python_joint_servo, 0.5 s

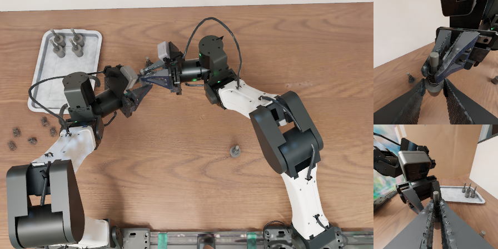R joints 30 133 85 45 -66 1, 406 150 183, -9 100 -3, 100 9 -5, 15. L joints 6 94 42 23 52 24, 401 159 152, 61 -73 -31, -77 -64 0, 26. Camera 24 24 895, 33 3 -94, -1 -100 -3
right.servo_j([0.516, 2.313, 1.487, 0.781, -1.154, 0.011])
right.gripper.move(0.015)
left.servo_j([0.099, 1.649, 0.732, 0.401, 0.910, 0.412])
left.gripper.move(0.026)

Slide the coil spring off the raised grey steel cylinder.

right.servo_j([0.513, 2.189, 1.554, 0.659, -1.159, 0.021])
right.gripper.move(0.009)
left.servo_j([0.098, 1.647, 0.728, 0.405, 0.918, 0.411])
left.gripper.move(0.015)
